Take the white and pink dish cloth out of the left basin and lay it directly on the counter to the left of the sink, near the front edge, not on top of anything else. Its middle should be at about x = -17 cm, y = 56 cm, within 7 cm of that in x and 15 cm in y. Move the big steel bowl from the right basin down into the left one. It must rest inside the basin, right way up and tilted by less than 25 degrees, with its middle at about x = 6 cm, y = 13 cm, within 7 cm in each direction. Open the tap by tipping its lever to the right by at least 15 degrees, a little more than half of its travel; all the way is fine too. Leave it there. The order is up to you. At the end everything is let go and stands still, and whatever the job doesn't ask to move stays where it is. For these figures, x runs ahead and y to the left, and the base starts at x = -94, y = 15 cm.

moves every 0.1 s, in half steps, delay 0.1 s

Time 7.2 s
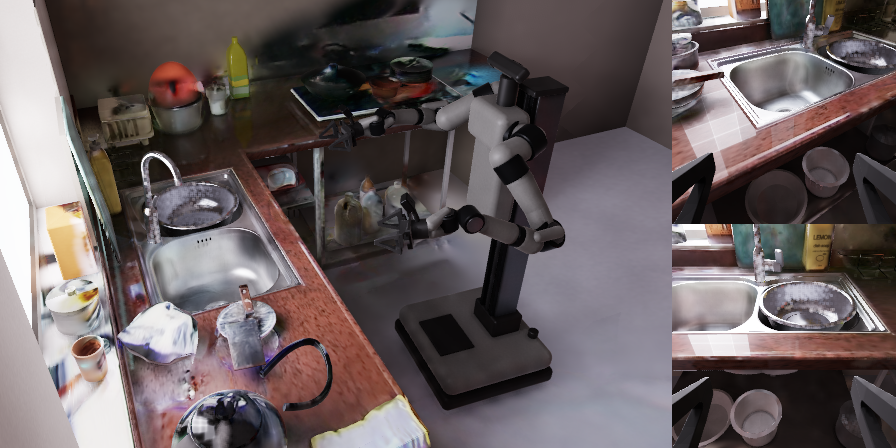C534 R490739725410520461460499592089e606740784 L528740589403521515516500599090e655754604

R498506499
R500506500
R500506500
R500506500
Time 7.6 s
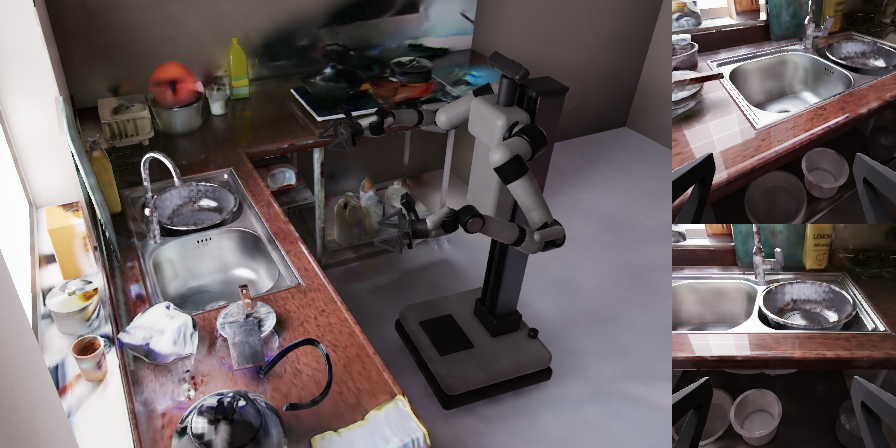C534 R490739725410520461460500592089e606741783 L528740589403520515516500599090e655753604

R500506500
R500504500
hold
hold
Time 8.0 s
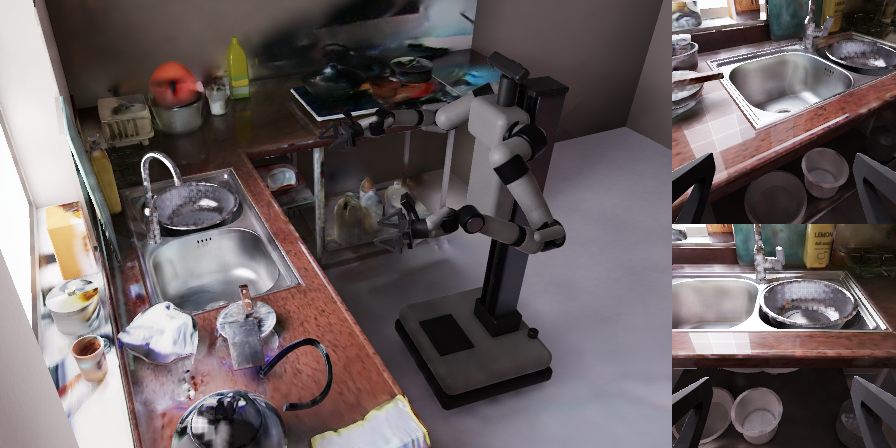C534 R490739725410520461460500592089e606741783 L528740589403520515516500599090e654753603

hold
B505500500
B510499500
B515499500
B518499500
B519498500
B519498500
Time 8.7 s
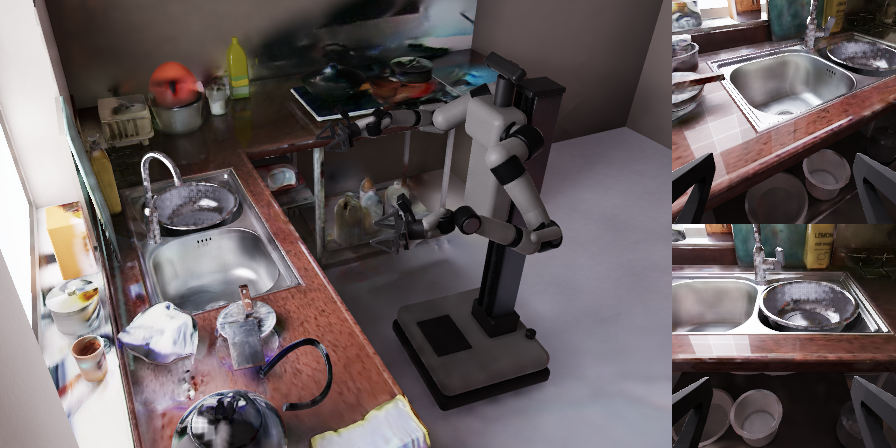C534 R487739724410520461460500592089e603741782 L525740588403520515516500599090e652753602

B519497500
B519497500
B519497500
B519498500
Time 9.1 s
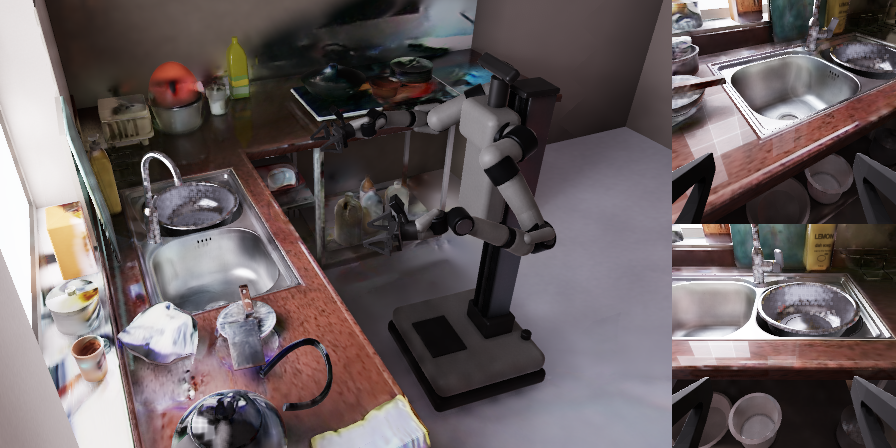C534 R482739723410520461460500592089e598741781 L520740587403520515516500599090e647753601

B519498500
B519498500
B519497500
B519497500
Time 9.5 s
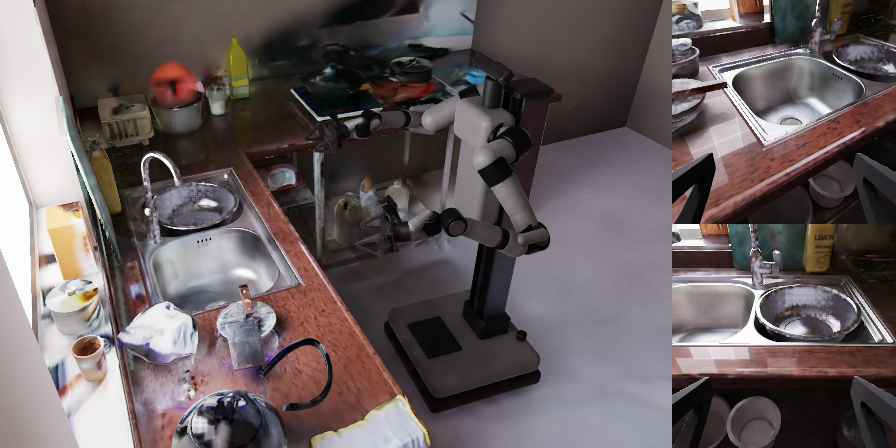C534 R477739721410520461460500592089e593741780 L515740585403520515516500599090e642753600

B519497500
B519498500
B519498500
B519498500
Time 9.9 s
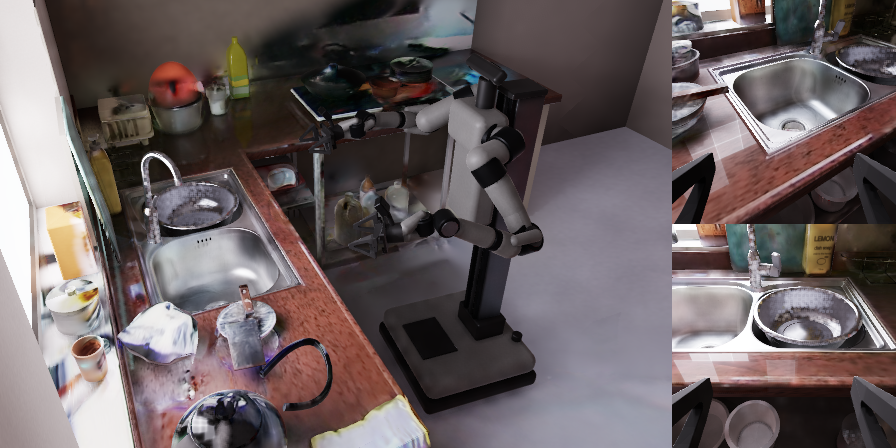C534 R472739720410520461460500592089e588741778 L510740584403520515516500599090e637753599

B519497500
B519497500
B519497500
B519498500
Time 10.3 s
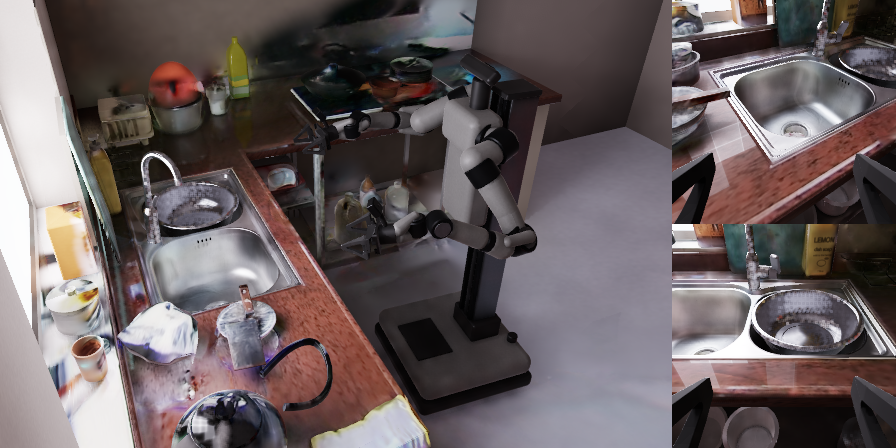C534 R467739719410520461460500592089e583741777 L505740583403520515516500599090e632753598

B519498500
B518498500
B518497500
B518497500
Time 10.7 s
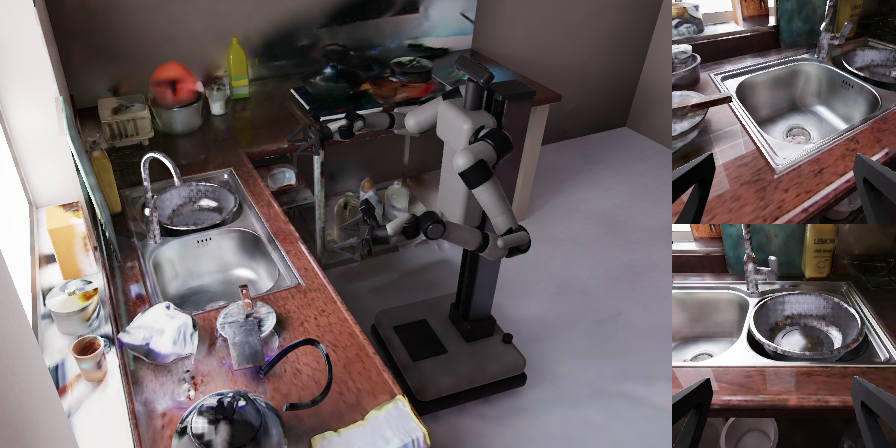C534 R462739718410520461460500592089e578741776 L500740582403520515516500599090e627753596

B519497500
B519498500
B519498500
B519498500
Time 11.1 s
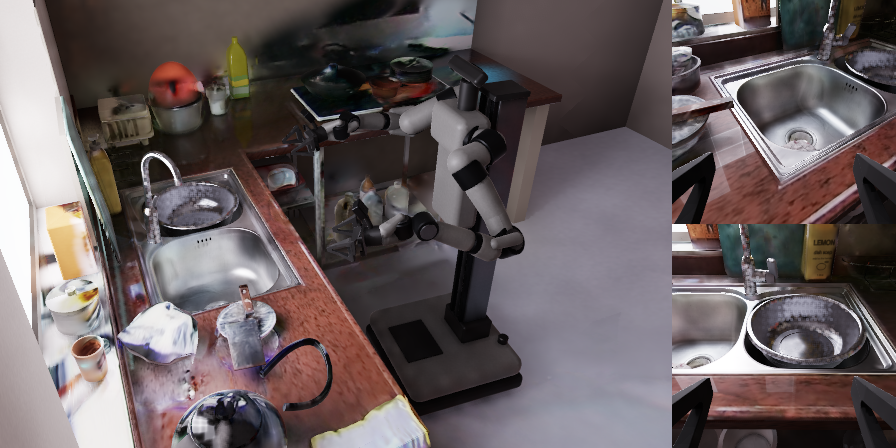C534 R457739717410520461460500592089e574741775 L495740581403520515516500599090e622753595

B519497500
B519497500
B519497500
B519498500
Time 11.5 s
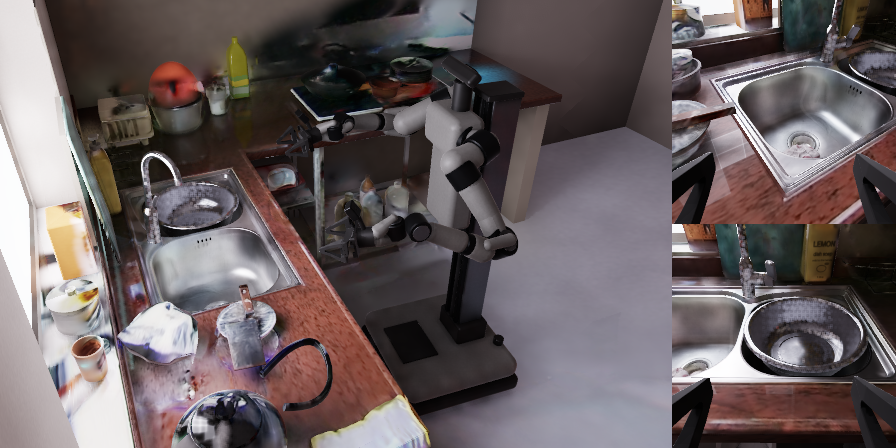C534 R452739715410520461460500592089e569741773 L490740579403520515516500599090e617753594

B519498500
B519498500
B519497500
B519497500
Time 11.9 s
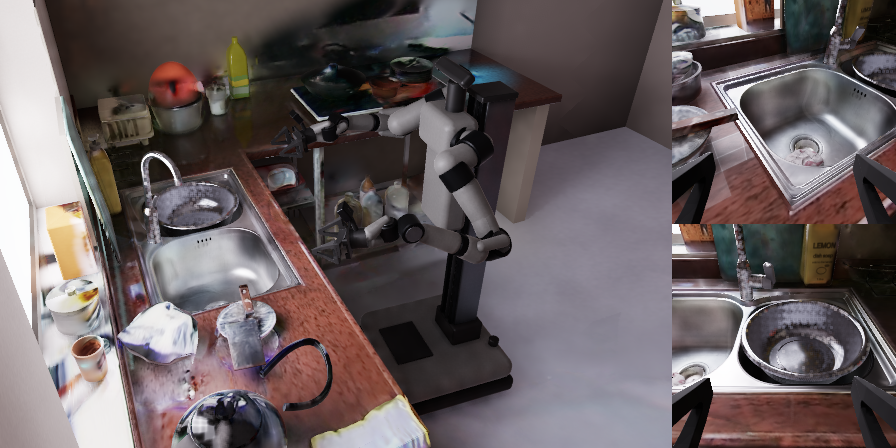C534 R447739714410520461460500592089e564741772 L485740578403520515516500599090e612753593

B519497500
B519498500
B519498500
B519498500
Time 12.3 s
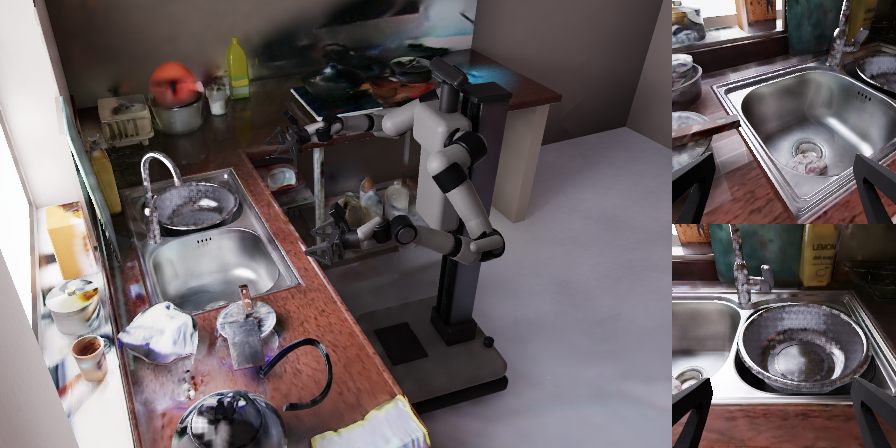C534 R442739713410520461460500592089e559741771 L480740577403520515516500599090e607753591

B519497500
B519497500
B519497500
B519498500
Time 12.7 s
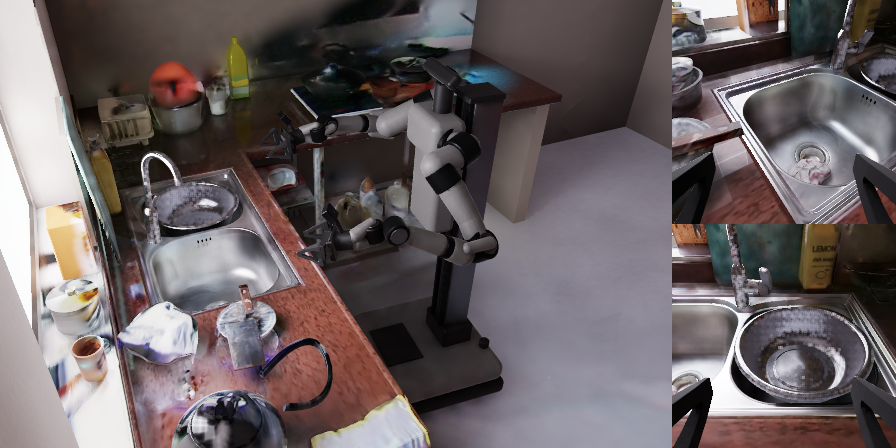C534 R437739712410520461460500592089e554741770 L475740576403520515516500599090e602753590

B519498500
B519498500
B519497500
B519497500
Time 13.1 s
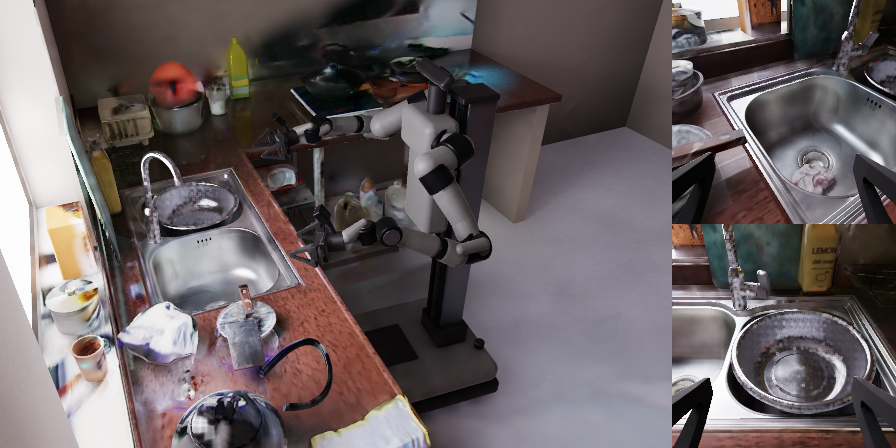C534 R432739710410520461460500592089e549741769 L470740574403520515516500599090e597753589

B519497500
B519498500
B519498500
B519498500
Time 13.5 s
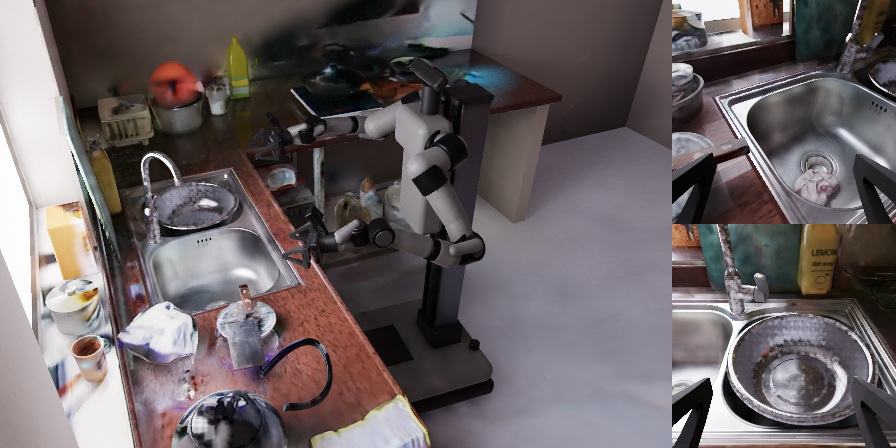C534 R427739709410520461460500592089e544741767 L465740573403520515516500599090e592753588

B519497500
B519497500
B519497500
B519498500
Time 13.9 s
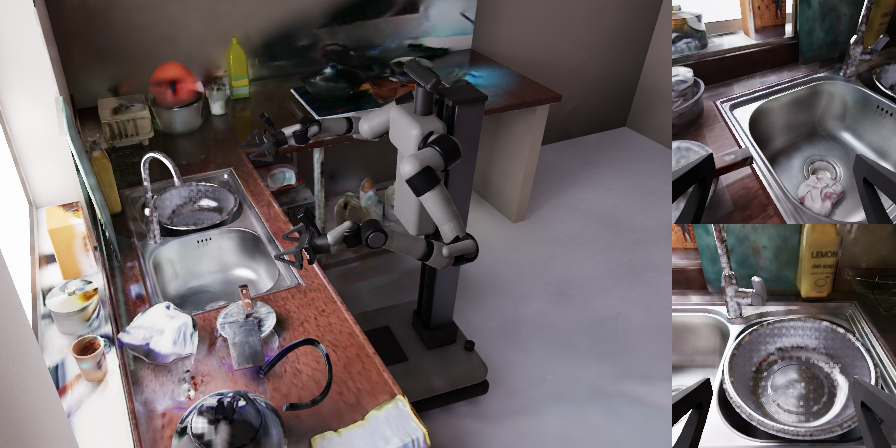C534 R422739708410520461460500592089e539741766 L460740572403520515516500599090e587753587

B519498500
B519498500
B519497500
B519497500
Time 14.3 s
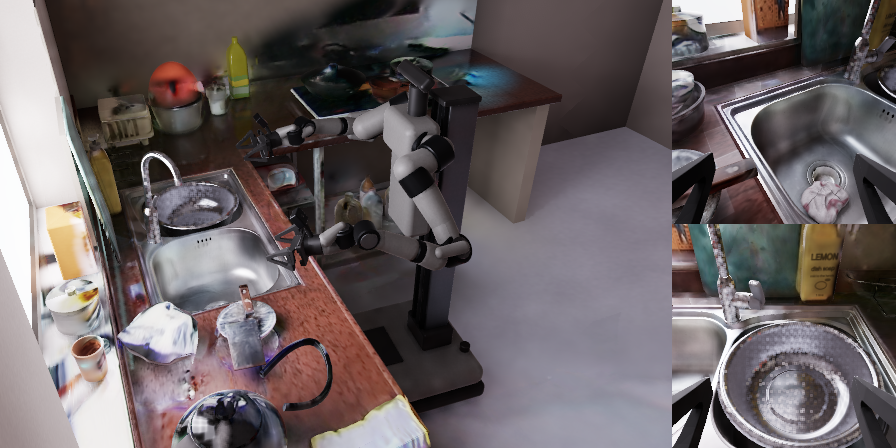C534 R417739707410520461460500592089e534741765 L455740571403520515516500599090e582753585

B519497500
B519498500
B519498500
B519498500
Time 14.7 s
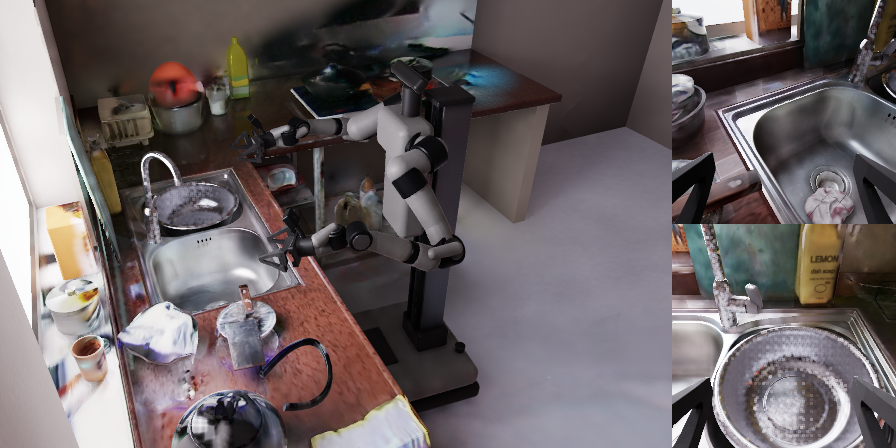C534 R412739706410520461460500592089e529741764 L450740570403520515516500599090e577753584

B519497500
B519497500
B519497500
B519497500
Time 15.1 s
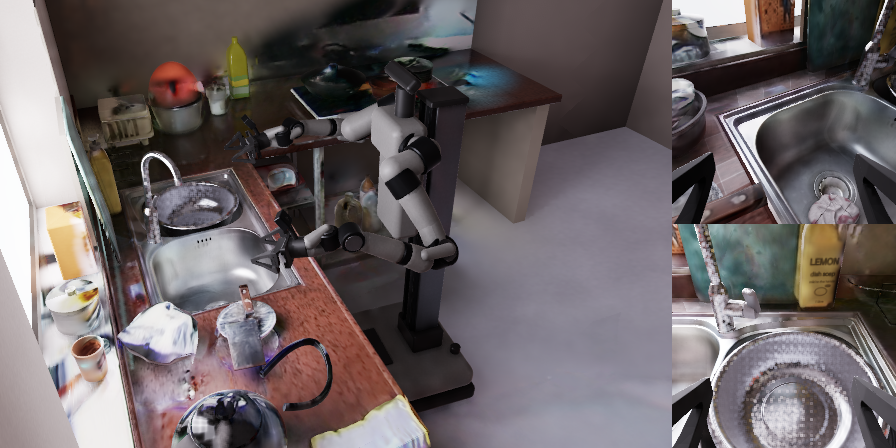C534 R407739704410520461460500592089e524741762 L445740568403520515516500599090e572753583

B519498500
B519498500
B518498500
B518498500
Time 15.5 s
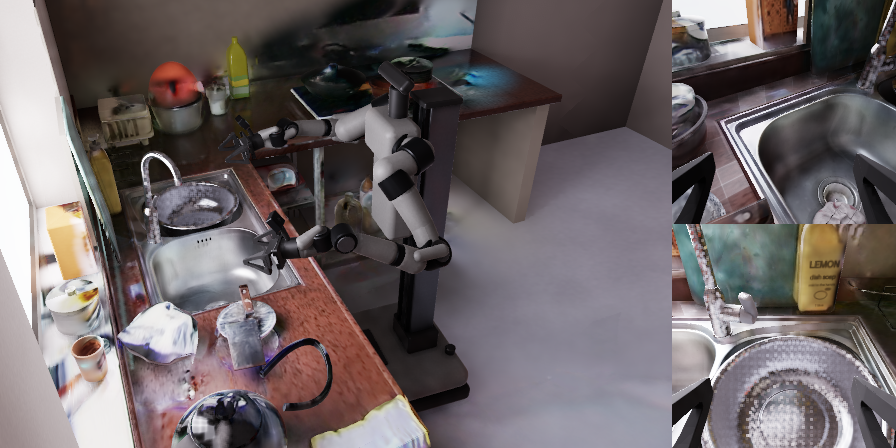C534 R403739703410520461460500592089e519741761 L440740567403520515516500599090e567753582

B518497500
B519497500
B514498500
B509498500
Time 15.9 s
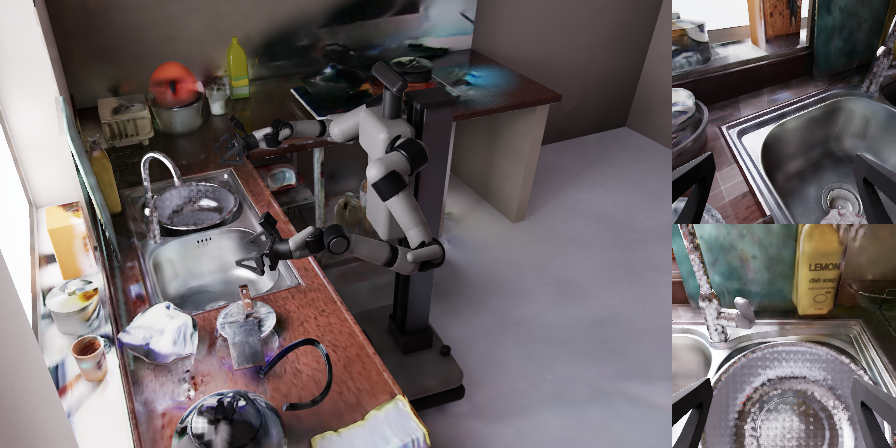C534 R398739702410520461460500592089e515741760 L436740566403520515516500599090e563753581

hold
hold
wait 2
L485518518500500494500
L472534539498500487500
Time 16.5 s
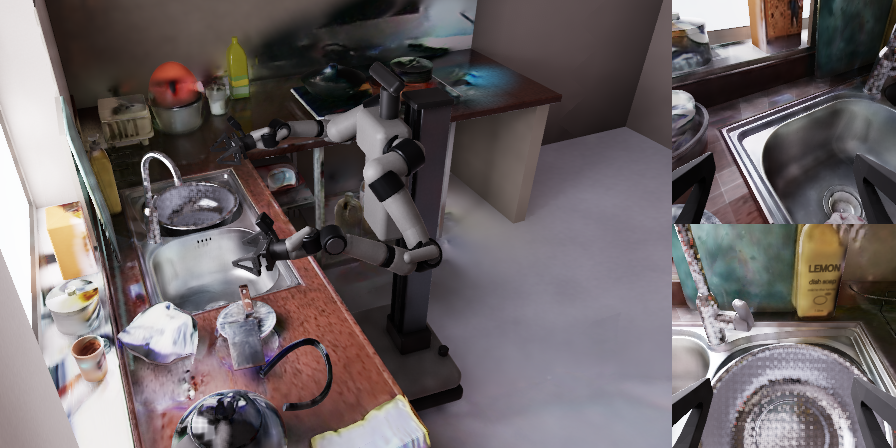C534 R396739702410520461460500592089e513741760 L434741566403521516516499599090e561753580

L465540547495500484500
L463530540492498485500
L462534542495498484500
L475522523497498490500
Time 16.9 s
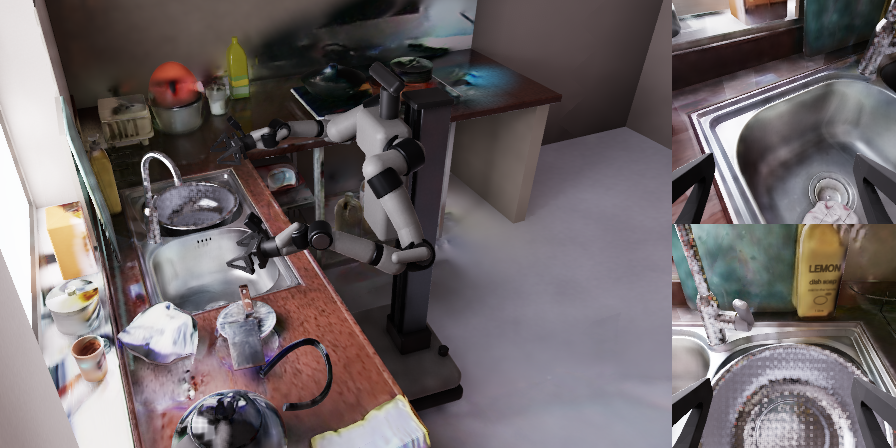C534 R396739702410520461460500591089e513741760 L427750577407532516516499599090e555752578

L475520525497498490500
L468532533494496485500e456490492
L462538550498500482500e446490497
L473516525497498490500
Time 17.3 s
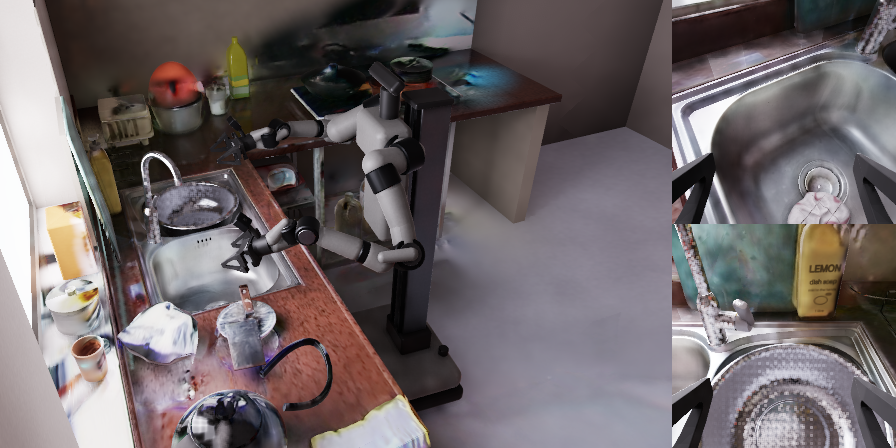C534 R396739701410520460460500591089e513741760 L422757585411542515516498599090e548751578

L471518522495498490500
L472540533495498484500
L468548544496500480500
L475524525498498489500
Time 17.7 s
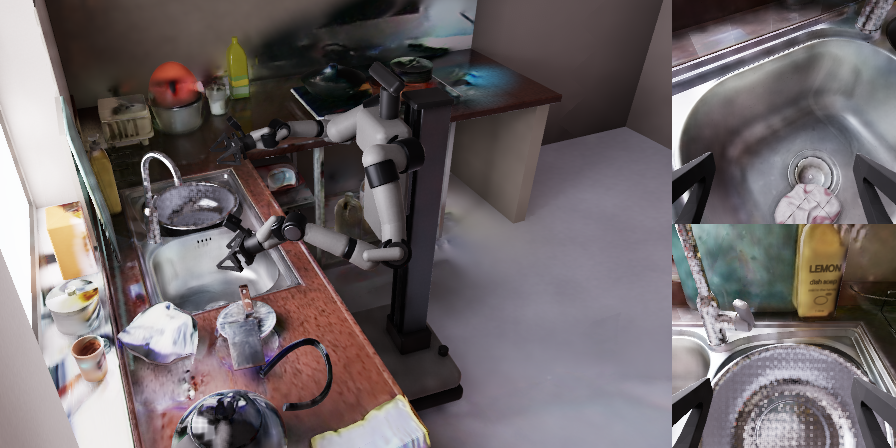C534 R396739701410520460459500591089e513741760 L417764592416552514515498599090e539750579

L480528523496498488500
L483550526494498479500e456514531
L483566537496500473500e448516541
L485532525498500487500
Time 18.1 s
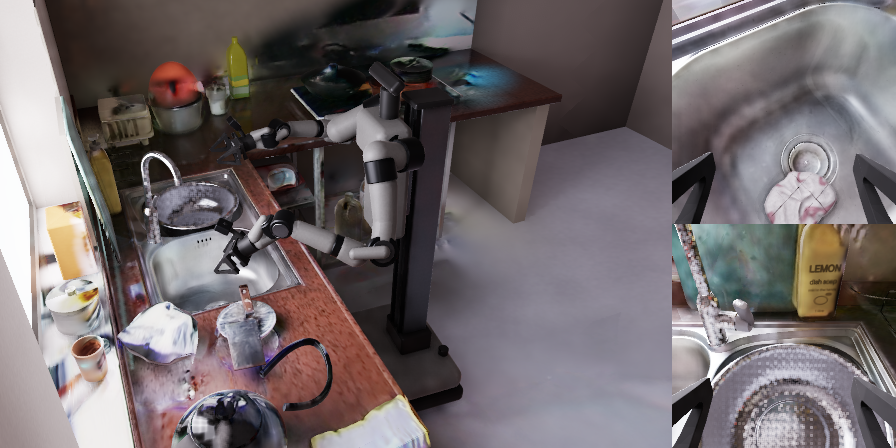C534 R396739701410520460460500591089e513741760 L414774597423563511514500599090e531751583

L491532520498502487500
L499556515495500477500
L502568518496500473500
L504564512496500475500e469508528
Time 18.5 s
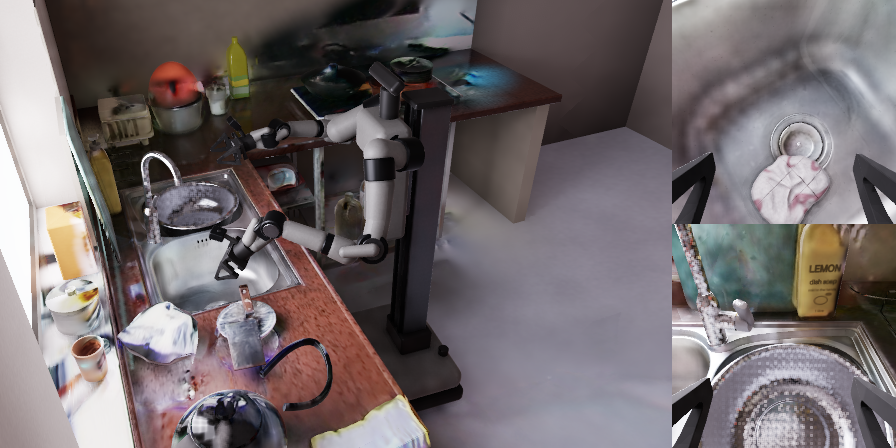C534 R396739701410520460460500591089e513741760 L413784602433574511514498599090e525751588

L505560504495500477500e472506526
L509558511499500478500
L506536508499500485500
L502528505498500489500
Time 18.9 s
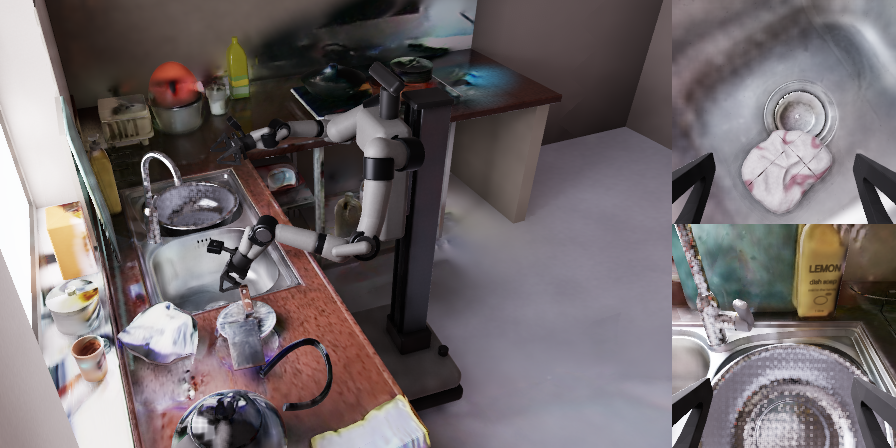C534 R396739701410520460460500591089e513741760 L415796603446583509513499599090e520752592

L501526503498500489500
L505530504498502489500
L505524504497502490500
L501518503498502493500
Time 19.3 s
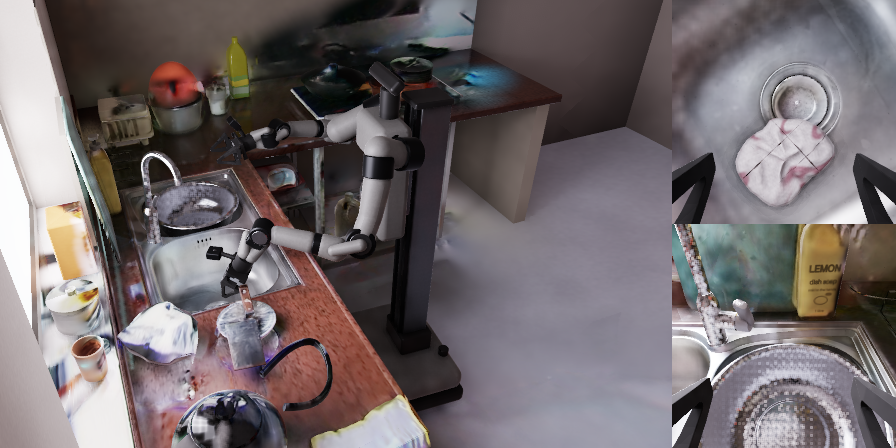C534 R396739701410520460460500591089e513741760 L416802603452588507513499599090e517751593

L501516504498500493500
L501514504500500494500
L501512504500500494500
L501514503498502493500
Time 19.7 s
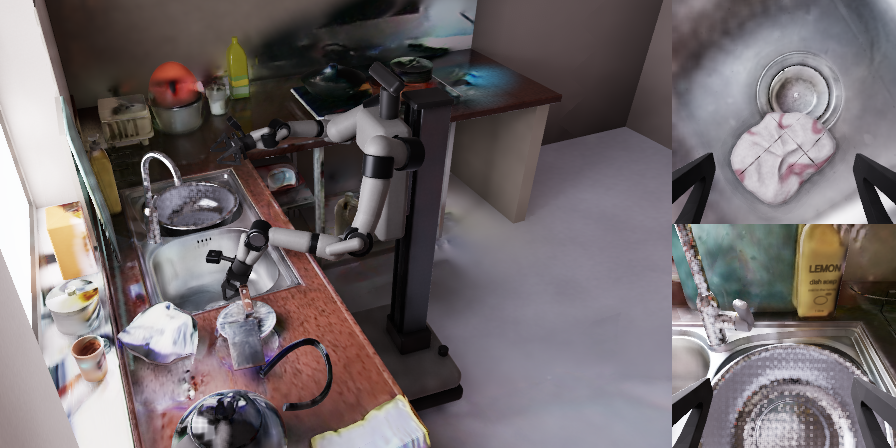C534 R396739701410520460460500591089e513741760 L417806604456590507513499599090e516750594

L499512502
L499504504
hold
hold
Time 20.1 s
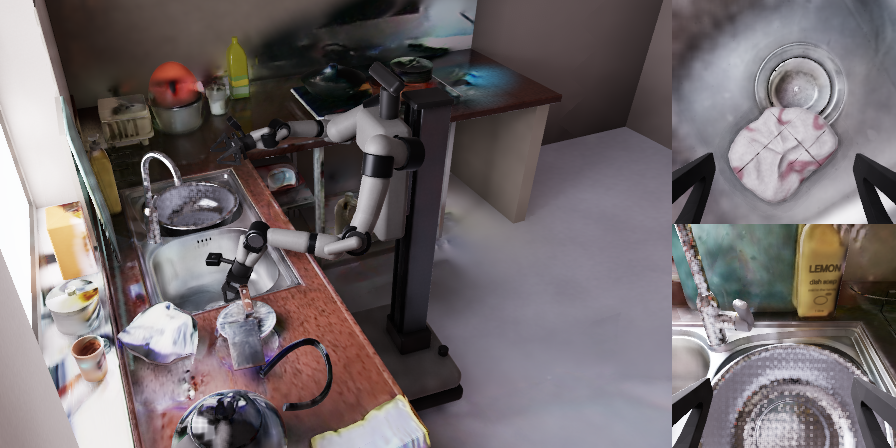C534 R396739701410520460460500591089e513741760 L417808604459591507514499599090e515749594

hold
hold
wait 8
L508526496499500491500
L516550495497500484500
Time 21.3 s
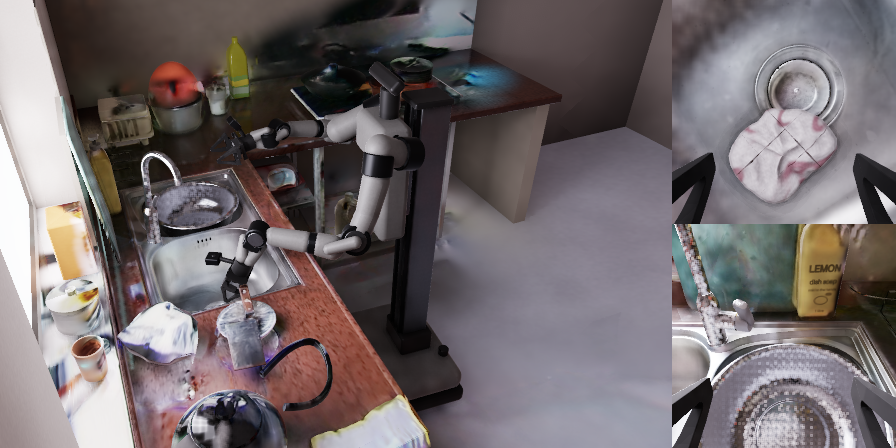C534 R396739701410520460460500591089e513741760 L417808604460591506514499599090e514749595

L521566494498498480500
L516562497499498483500
L510550497498500487500
L502528501498502493500
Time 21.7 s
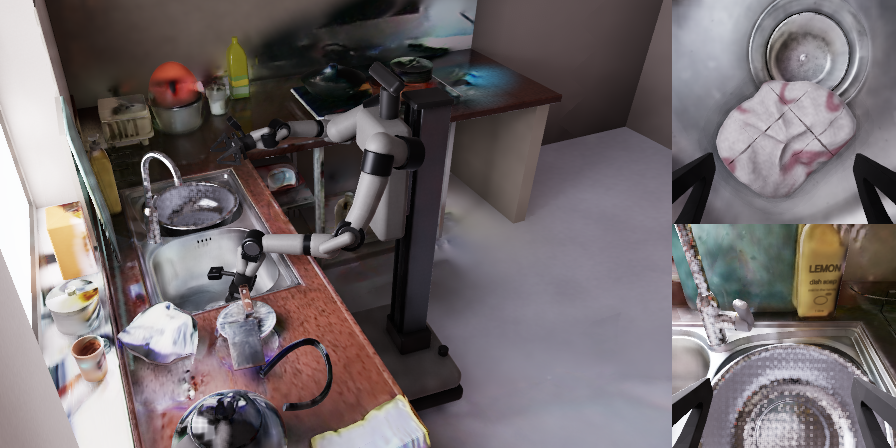C534 R396739701410520460460500591089e513741760 L422820603473596505513499599090e510747597

L495522502
L491524501
L496528501
L496522501
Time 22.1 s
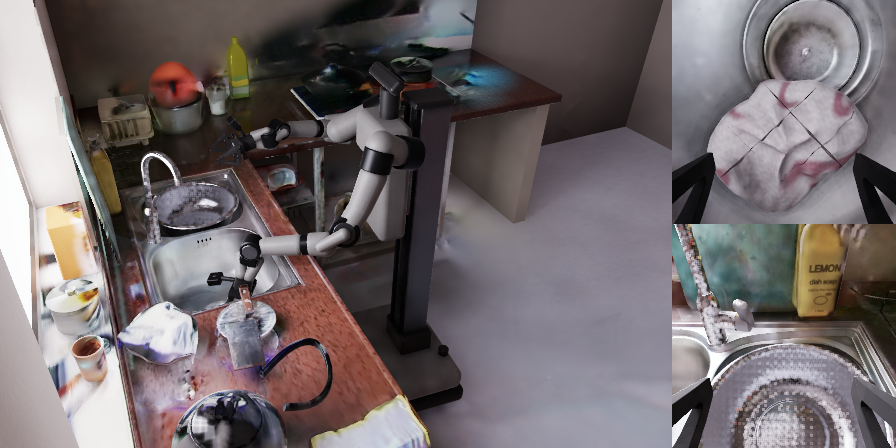C534 R396739701410520460460500591089e513741760 L422825603475597504514499599090e507745599

L496518501500500500500
L493514502
L493514502
L494516500
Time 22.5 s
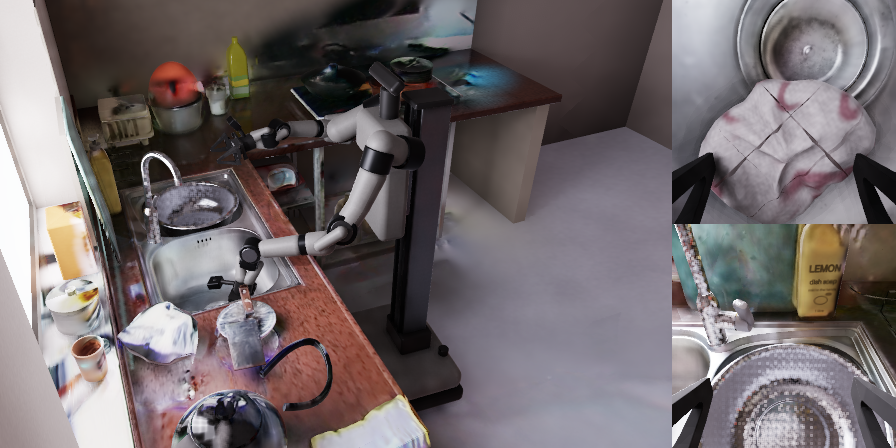C534 R396739701410520460460500591089e513741760 L421829603476597504514500599090e505744601

L496514499
L498508499503498499460
L500506500503498499460
L502506501502498501460
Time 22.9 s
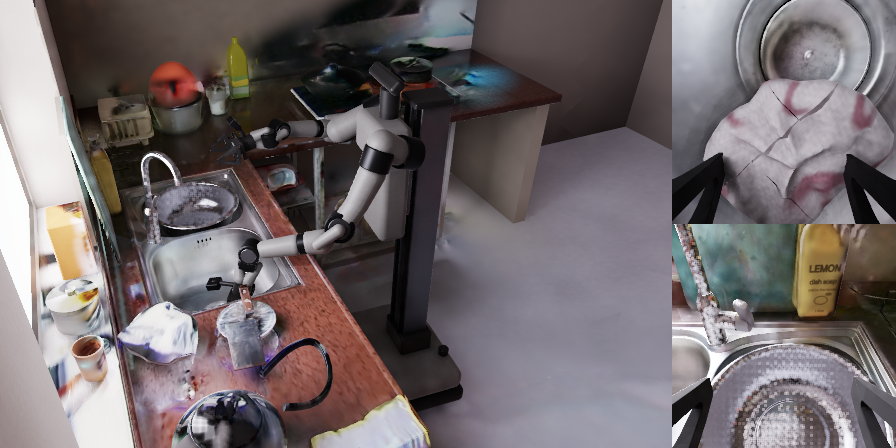C534 R396739701410520460460500591089e513741760 L420829603475597504515500599066e503743602

L506510496500498500460
L510514495501498498460
L510514495501498498460
L510512497499498497460
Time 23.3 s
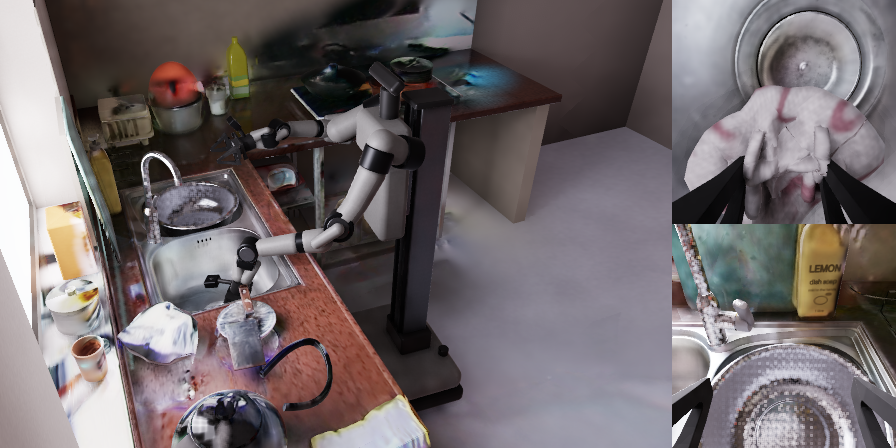C534 R396739701410520460460500591089e513741760 L418828604474596505515499599044e503743602

L509510499
L507510498
L507508498
L507508498
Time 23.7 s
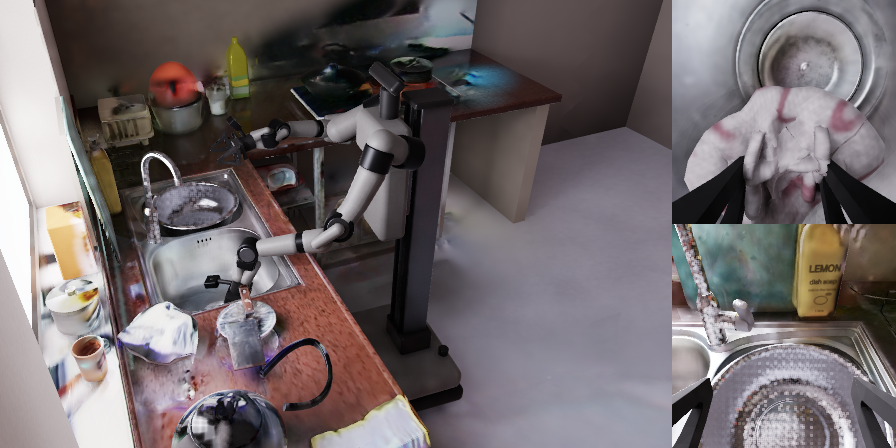C534 R396739701410520460460500591089e513741760 L418828604474596504514499599044e504743602

L507508498
L507508498
L507508498
L505506498
L507508498
L507508498
L507508498
L504506499
L504506499
L502478501502500505490
L497450503502500513490
L491414501501500522490
L474382508503502528490
L477368507506506534490
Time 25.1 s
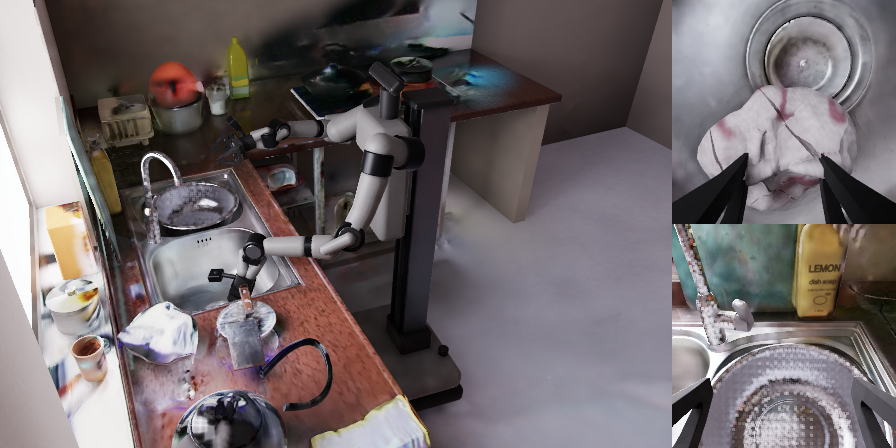C534 R396739702410520461460500591089e513741760 L420819604466594505513499599044e512748596

L483368501507510534490
L500378494510516533490
L507382492512520534490
L513384494514522532490
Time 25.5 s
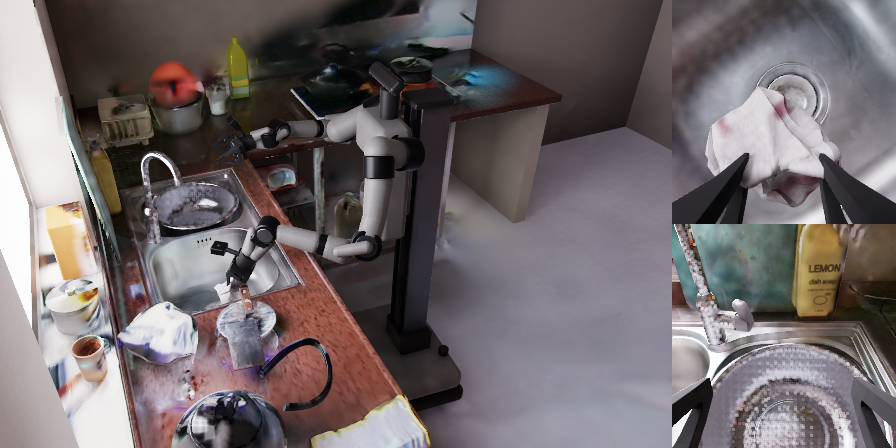C534 R396739702410520461460500591089e513741760 L419795604448584515521496598044e523749587

L515388494514524532490
L522388491517524531490
L531388489520524528490
L549400474518518521490
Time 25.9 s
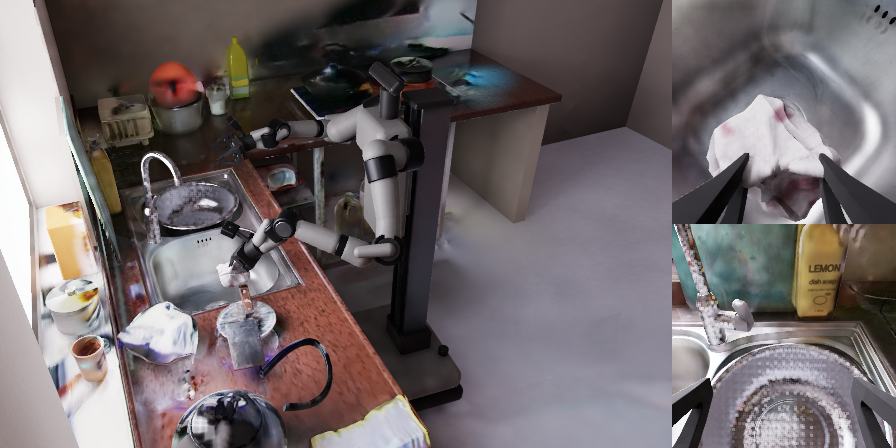C534 R396739702410520461460500591089e513741760 L424774601435569533537490593044e537745576

L566412467518516517490
L568448468513508506490
L563478475507504498490
L559484482508502494490
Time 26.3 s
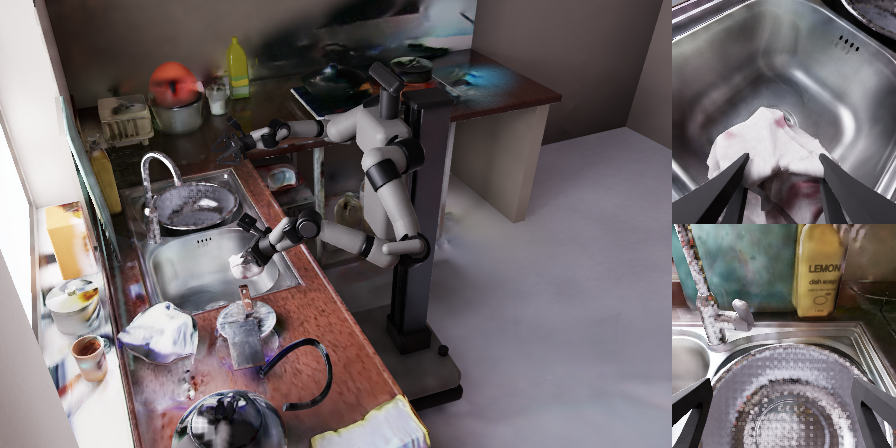C534 R396739702410520460460500591089e513741760 L436760591432559542542485589044e552741569

L541486486
L539488486503502497490e534486493
L550490483504502495490e542486495
L556492466500498494490
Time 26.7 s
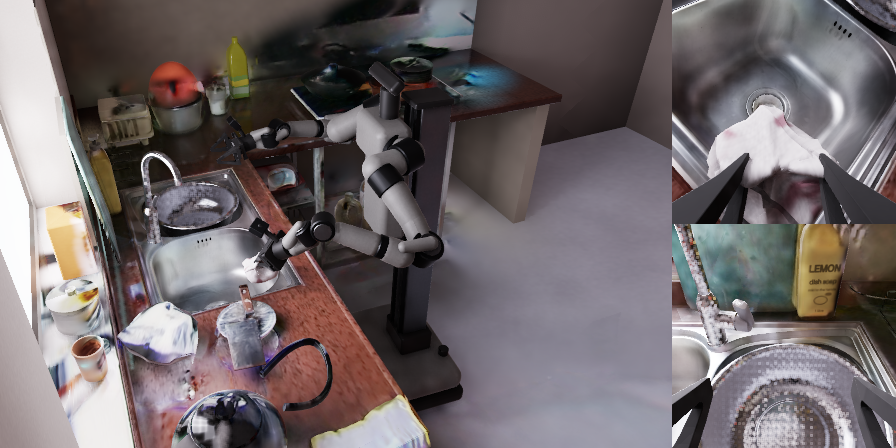C534 R396739702410520460460500591089e513741760 L446759584434561543540479590044e560740569

L540498488
L540500488504500495490
L548494478504498495490
L552492465501496496490
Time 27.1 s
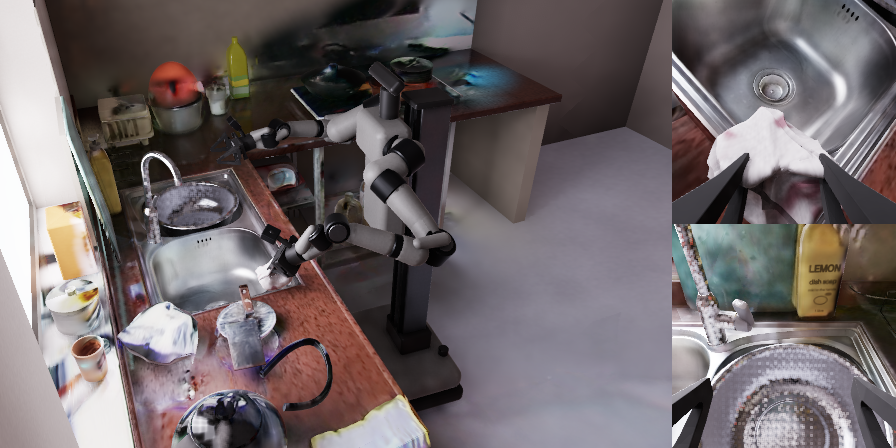C534 R396739702410520461460500591089e513741760 L456759577435564541535477591044e568739570

L537500485
L534502480499496496490e530494506
L541498465497494497490e535494510
L547498455494492498490
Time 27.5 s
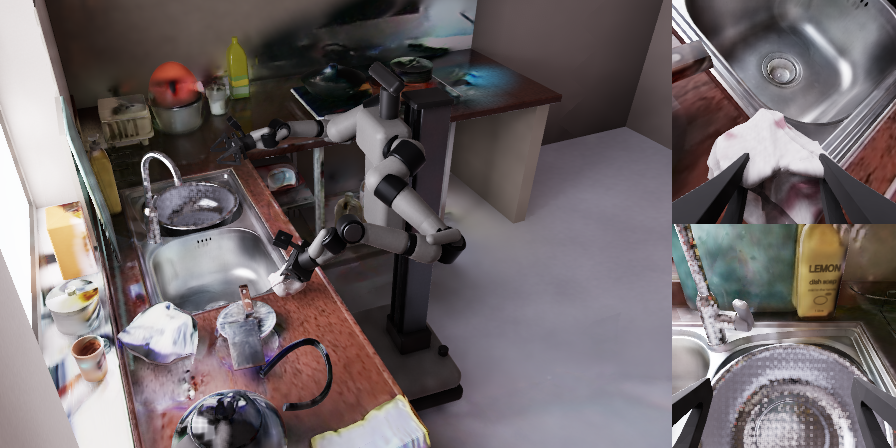C534 R396739702410520460460500591089e513741760 L465759570436566538531477592044e575738572

L534506476499494497490
L531506470496492499490
L536500457494490500490
L543502443491486501490
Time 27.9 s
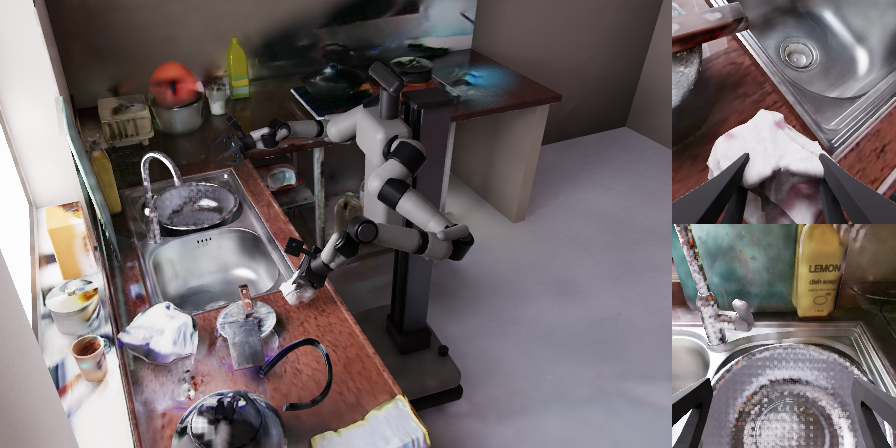C534 R396739702410520460460500591089e513741760 L473760562435569532524479595044e581738575

L528502467496492501490
L527502465494492500490
L531500453489490501490
L537500441485484501490
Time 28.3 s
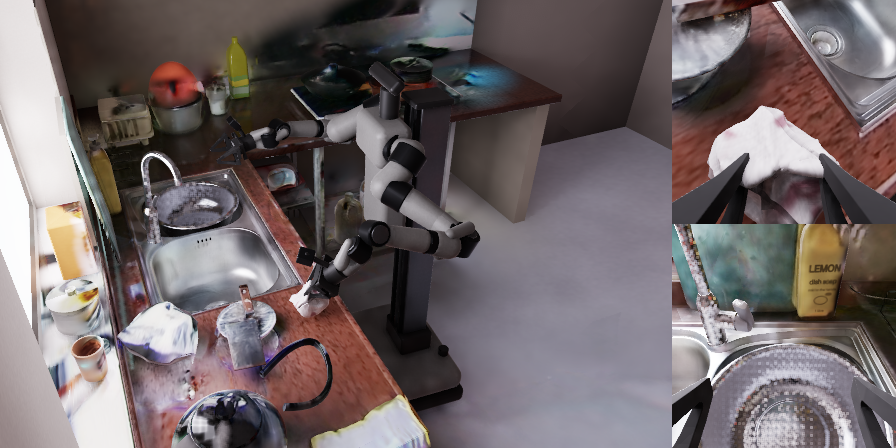C534 R396739702410520460460500591089e513741760 L481762552435572523515483597044e586739579

L524502466491490501490
L525506464492490499490
L529510453490488499490
L530512449488488498490
